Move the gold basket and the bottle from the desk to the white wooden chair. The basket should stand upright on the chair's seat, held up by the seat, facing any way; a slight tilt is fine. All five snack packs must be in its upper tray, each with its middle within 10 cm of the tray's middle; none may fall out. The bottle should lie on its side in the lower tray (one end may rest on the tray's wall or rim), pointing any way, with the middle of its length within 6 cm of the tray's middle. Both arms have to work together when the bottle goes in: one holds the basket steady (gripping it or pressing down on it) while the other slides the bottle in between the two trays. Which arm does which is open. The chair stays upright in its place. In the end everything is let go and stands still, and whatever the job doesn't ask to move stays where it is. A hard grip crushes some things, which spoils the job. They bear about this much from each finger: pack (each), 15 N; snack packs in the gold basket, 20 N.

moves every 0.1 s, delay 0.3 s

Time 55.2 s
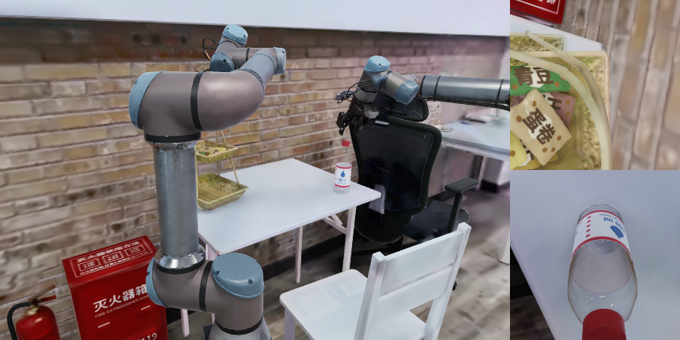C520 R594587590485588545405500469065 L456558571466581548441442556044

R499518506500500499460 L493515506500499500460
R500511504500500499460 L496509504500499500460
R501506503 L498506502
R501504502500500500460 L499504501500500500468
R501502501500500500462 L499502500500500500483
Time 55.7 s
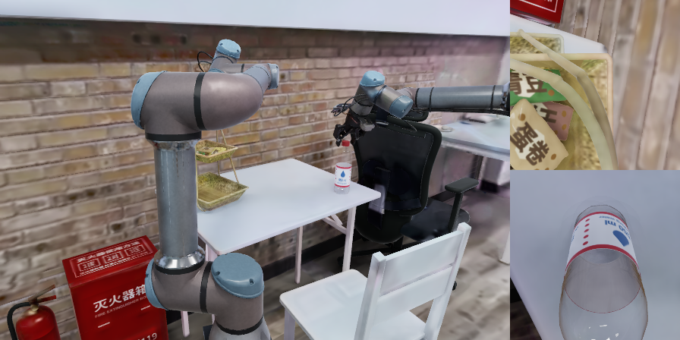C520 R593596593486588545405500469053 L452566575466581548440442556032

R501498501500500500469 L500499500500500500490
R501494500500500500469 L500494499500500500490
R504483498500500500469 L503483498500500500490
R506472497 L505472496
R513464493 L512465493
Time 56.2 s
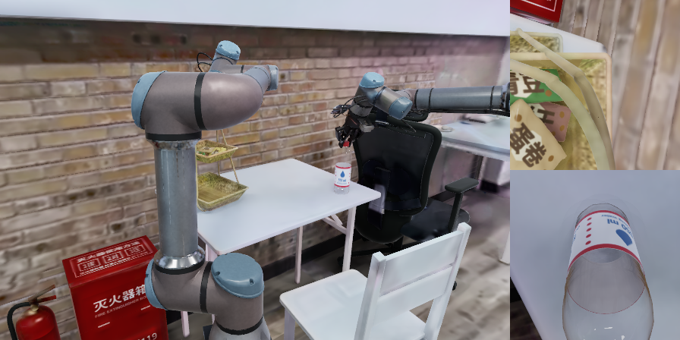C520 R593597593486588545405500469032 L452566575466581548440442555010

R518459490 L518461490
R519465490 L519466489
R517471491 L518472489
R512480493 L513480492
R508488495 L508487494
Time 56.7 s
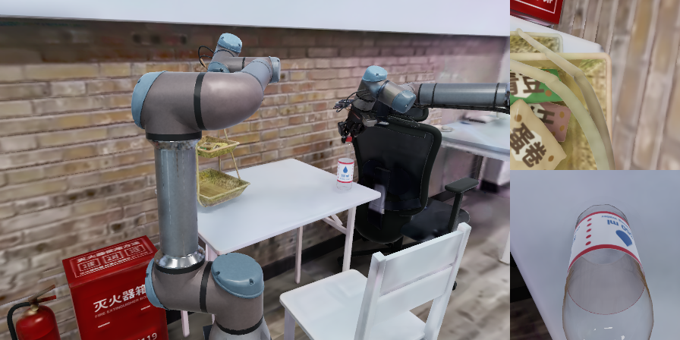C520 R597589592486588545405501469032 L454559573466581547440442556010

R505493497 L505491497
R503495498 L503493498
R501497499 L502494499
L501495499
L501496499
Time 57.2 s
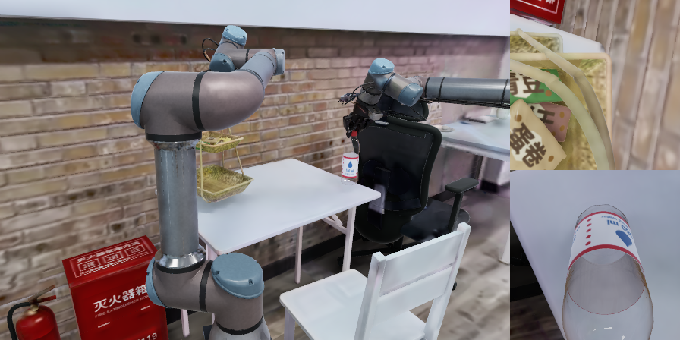C520 R600585590486588545405500469032 L457555572466581547440442556010

L500497499
hold
hold
hold
hold
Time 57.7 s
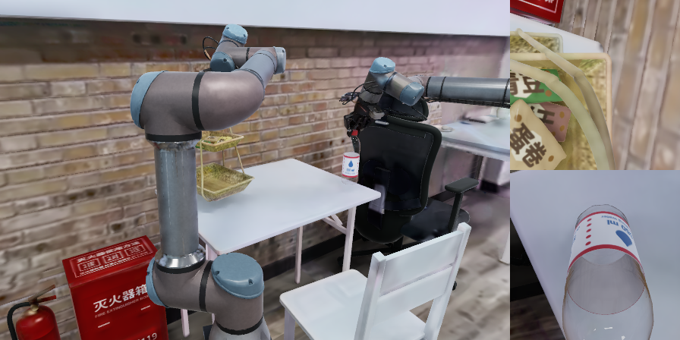C520 R600584590486588545405500469032 L458554571466581548440442555010

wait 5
R505500497498501500490 L504501498499502500490
R509500494497503501490 L509501496499504500490
R521500488494507502490 L522501488499509500490
R531499483491510504490 L534499482500514500490
R539500478489513505490 L552498472500521500490
R545500475487514505490 L566498464500527500490
R547501473486515505490 L579498457500532500490
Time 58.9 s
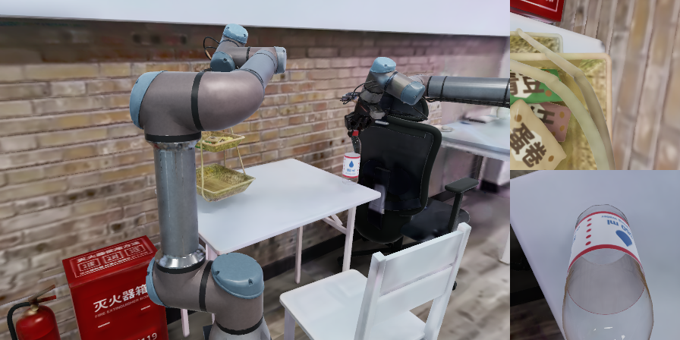C520 R602584588486589543404498473032 L460554570468581549443442558010

R549501473486516506490 L587498452500535500490
R549502472486516506490 L591498449500537500490
R550503472486517506490 L594498447500538500490
R549504472485517506490 L594498446500538500490
R549506472485517506490 L595498445500539499490
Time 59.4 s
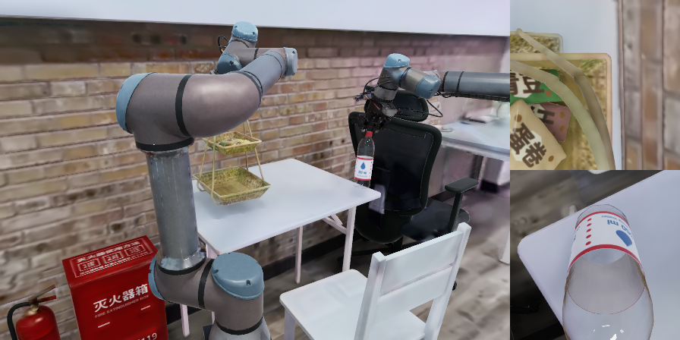C520 R614584582486593533401491486032 L480553560482581556460442571010

R549508472485517506490 L595498445500539499490
R549510472485517506490 L595498445500539499490
R548512472485517506490 L595498445500539500490
R548514472485517506490 L595498445501539500490
R547517472485517506490 L595498445501539500490
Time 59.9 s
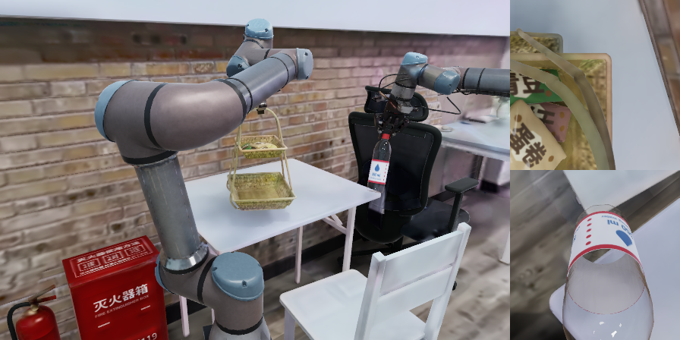C520 R630586573485597520402483508032 L511553542508581558494443582010

R546519472485517506490 L595497444500539500490
R545522473485517506490 L595497444500539500490
R544524474485517506490 L595497444500539500490
R542527475485517506490 L595498443500539500490
R540530475485516506490 L595498443500539500490
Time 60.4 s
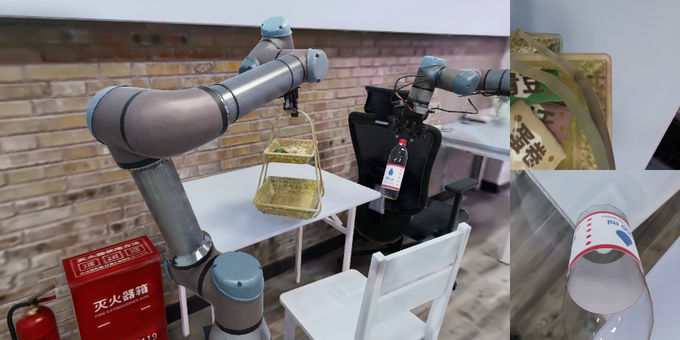C520 R644590565481598508406480528032 L540552526530581550527442577010

R538533476485516506490 L595502444500539499490
R537535477486516506490 L594506444500538499490
R535538479486515506490 L588520447500536499490
R533540480487515506490 L583534450500534500490
R531543481487515505490 L568555459500528500490
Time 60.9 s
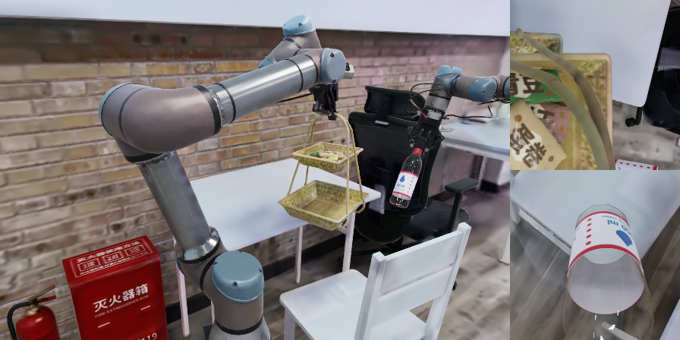C520 R655598559476597498413480545032 L566552512546581536553443562010

R528544482487514505490 L555573467500523500490
R526546484488514505490 L537587477500515500490
R524548485489513505490 L523597485500510500490
R522549486489512505490 L513603491500505500490
R520550487490512504490 L506606494
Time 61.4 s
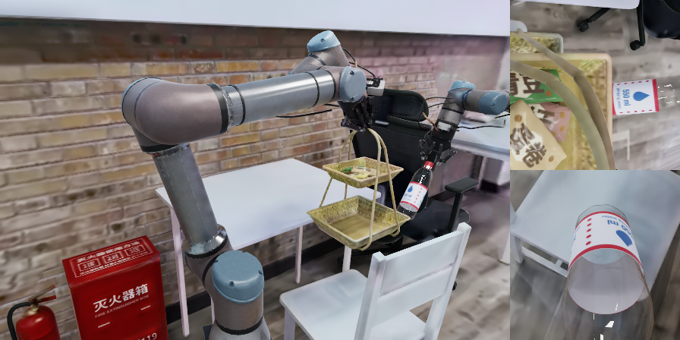C520 R665610553469595488422482560032 L589564498555581519570442542010

R518551488490511504490 L503607496
R517551489490511504490 L501607497
R517552489490511504490 L500608498
R517552489490511504490 L499608498
R517552489490511504490 L499606498
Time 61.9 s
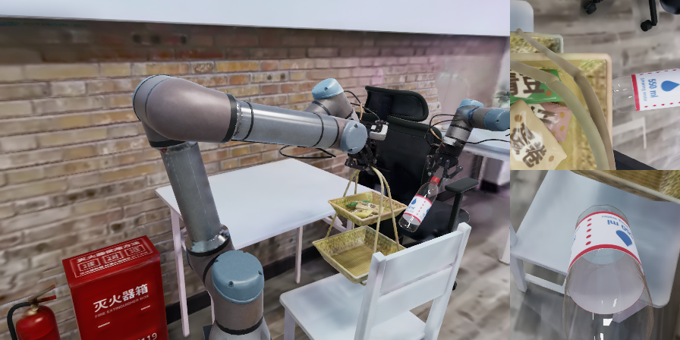C520 R672626549463591482432487572032 L593598496556581516573442537010

R516552489491511504490 L499604498
R515553489491511504490 L498593498
R515554488491511504490 L498582498
R510556486490511504490 L498563498
R506558484490511505490 L499548499
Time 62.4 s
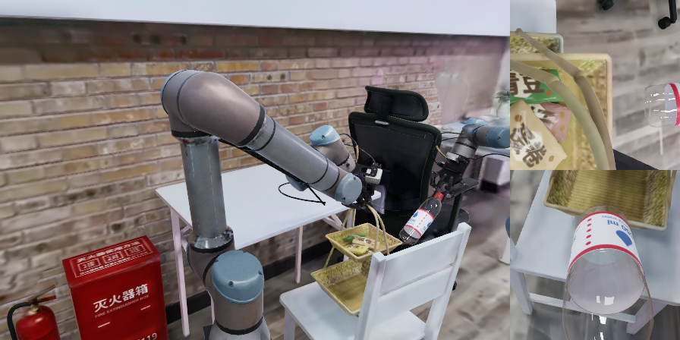C520 R677642546457587478441492581032 L593630496556581516573442537010

R495560479490510505490 L499530499
R485561475491509505490 L500518499
R469558471492507505490 L500510499
R456555467494505504490 L500505499
R444551464495503504490 L500503499
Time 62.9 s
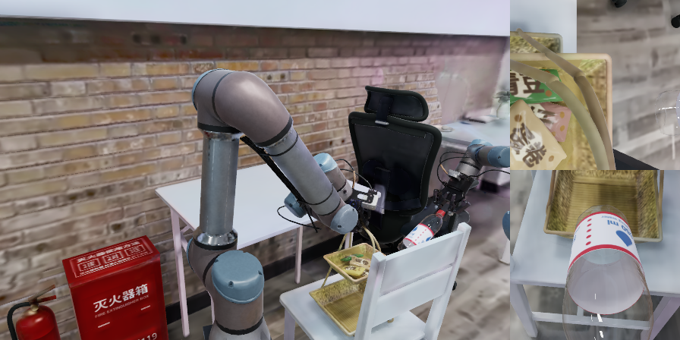C520 R678659542450583474451497587032 L593645495556581516573442537010

R437548462497501504490 L500503499
R433545461497500504490 L500503499
R431544460497500504490 L500502499
R431543461497500505490 L499502499
R432543461497500505490 L499502499
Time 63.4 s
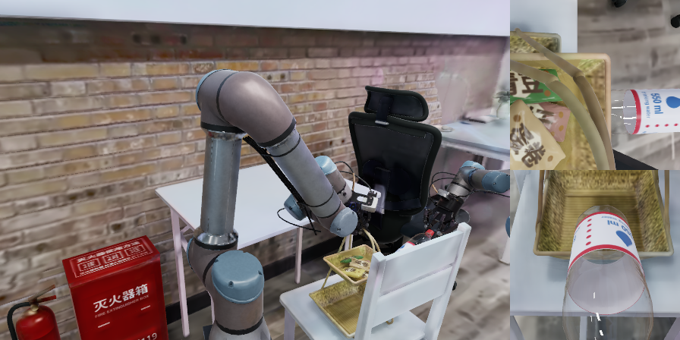C520 R663675533446579472455500589032 L593646495557581516572442537010

R433543463497500506490 L499502499
R434543463497500506490 L499502499
R436543464497500507490 L499502499
R437543465496500507490 L499502500
R442541467496500507490 L499502500
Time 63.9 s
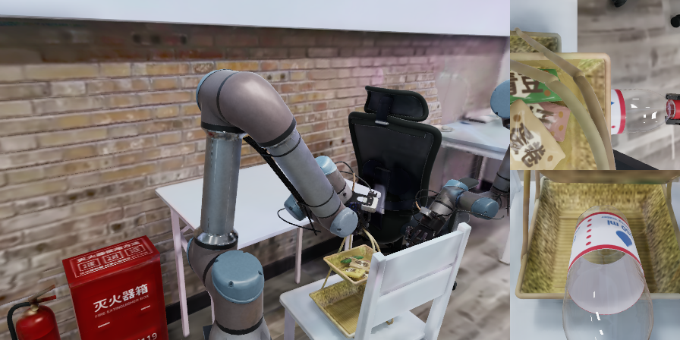C520 R642688522442575470455500589032 L593646495557581516572442537010

R447540470496500507490 L499502500
R453537473496500507490 L499502500
R458535476496500507490
R467529481497500505490
R474523484498500504490
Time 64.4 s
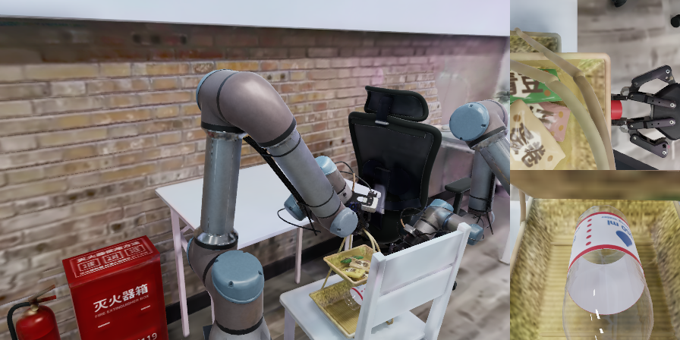C520 R624700512436570468455500589032 L593646495557581516572442537010

R483515489498500503490
R490509493
R495505496
R498502498
hold
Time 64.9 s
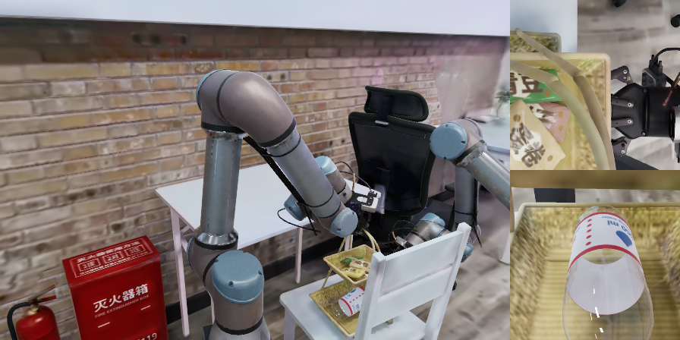C520 R616707508433566466455500589032 L593646495557581516572442537010

hold
hold
hold
hold
hold
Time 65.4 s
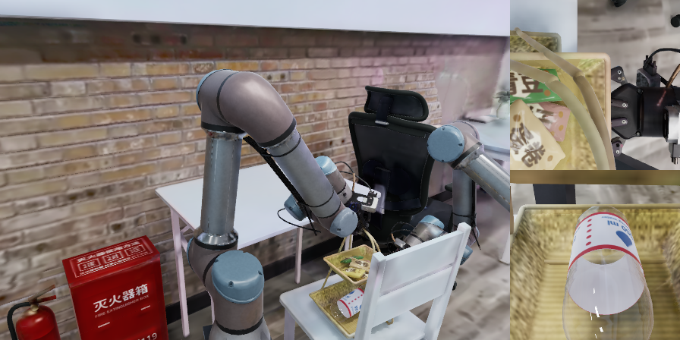C520 R615708507433565465455501589032 L593646495557581516572442537010

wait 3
R498502500
R496504499
R495505498501500500531
R495506498501500500531
R498503499500500500531
R501500500500500500531
R506494503500500500527 L499502499499500501540
R511488505500500500512 L499502499499500501540
R518479509 L499502499499500501540
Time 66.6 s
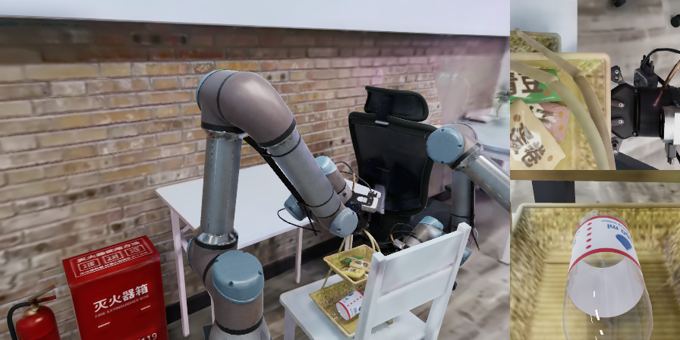C520 R614709507433565466455500589051 L593646495557581516572442537010

R524473512 L499502500500500501540
R531465516 L498496500500500500530
R537459518 L495492499500500500515
R541454520 L489482497
R543451521 L482473496
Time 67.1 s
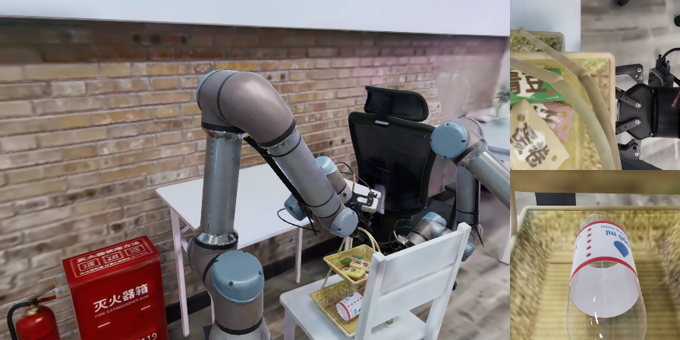C520 R619704509433566466455500589062 L593647495556581515573443538049

R541453520 L475457494
R539456519 L470445492
R533463516 L469433492
R528468513 L470425492
R521476510 L475428494
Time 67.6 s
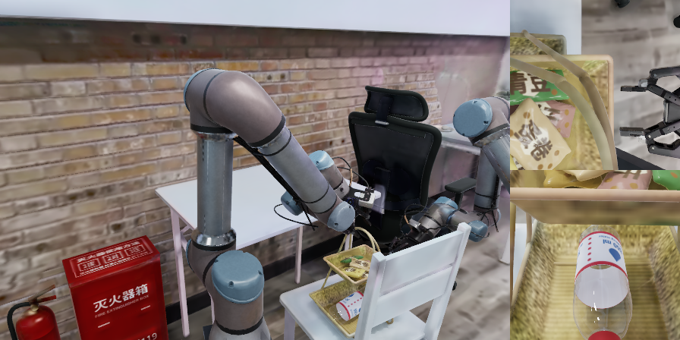C520 R631690516433566466455500589062 L588639494556581515573443538050

R516482507 L479433495
R510489504 L485448496
R506494503 L489460497
R503497501 L493474498
R501499501 L496483499
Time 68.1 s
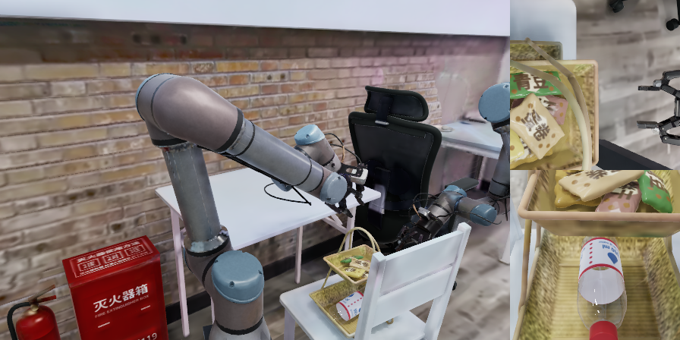C520 R638682519433566466455500589062 L581621492556582515573443538050

L498490500
L499494500
L500496500
L500497500
L500498501
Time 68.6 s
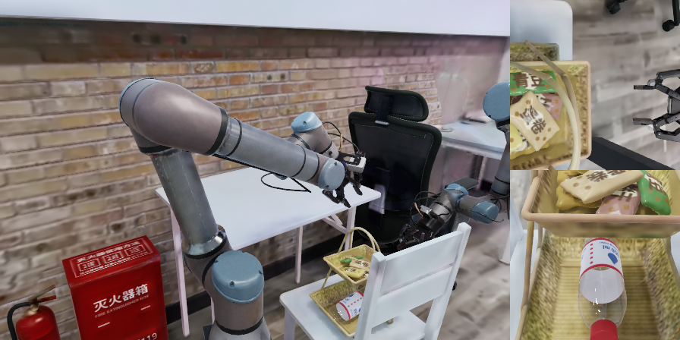C520 R639681519433565466455500589062 L579613491556582515573443538050

hold
hold
hold
hold
hold
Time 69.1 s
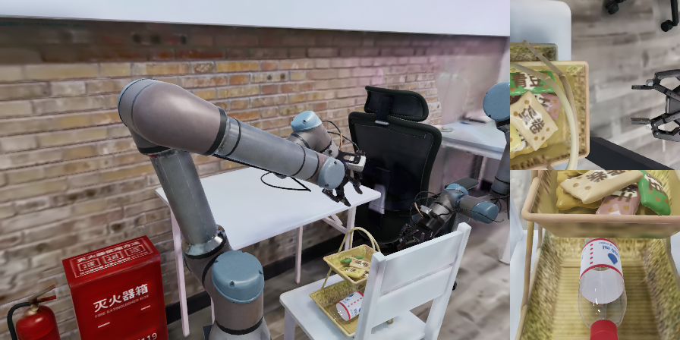C520 R639681519433565466455500589062 L579613491556581515573443538050

hold
hold
hold
hold
hold
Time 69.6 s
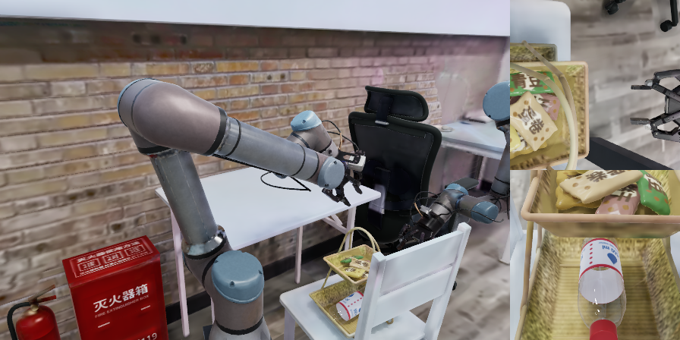C520 R639681519433565466455500589062 L579612492556581515573443537050

hold
hold
hold
hold
hold
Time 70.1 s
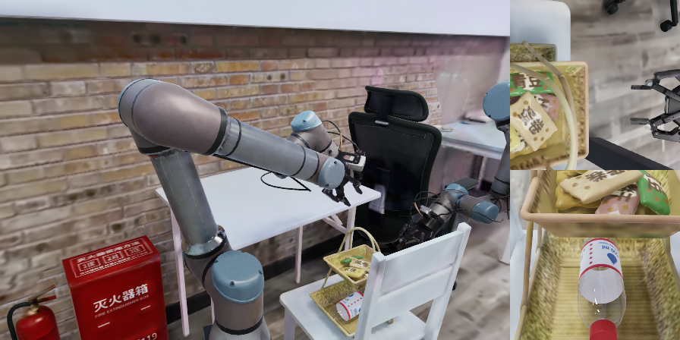C520 R639681519433565466455500589062 L579613492556581515573443537050

done
